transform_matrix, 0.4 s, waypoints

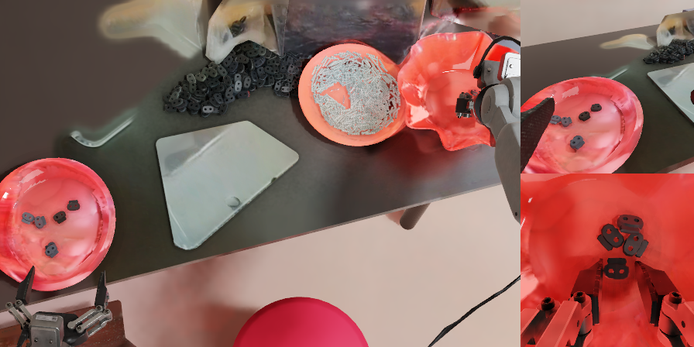R 690 -453 16, 35 -6 -94, -19 -98 -1, 30. L 419 218 146, 95 -12 -28, -12 -99 1, 100. Camera 147 -53 1376, 31 -2 -95, -5 -100 0
right matrix: 0.918 -0.194 0.346 0.690 -0.186 -0.981 -0.056 -0.453 0.350 -0.013 -0.937 0.016; gripper: 0.030
left matrix: 0.276 -0.124 0.953 0.419 -0.028 -0.992 -0.121 0.218 0.961 0.007 -0.277 0.146; gripper: 0.100

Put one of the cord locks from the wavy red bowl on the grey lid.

right matrix: 0.919 -0.190 0.345 0.691 -0.180 -0.982 -0.060 -0.453 0.350 -0.007 -0.937 0.016
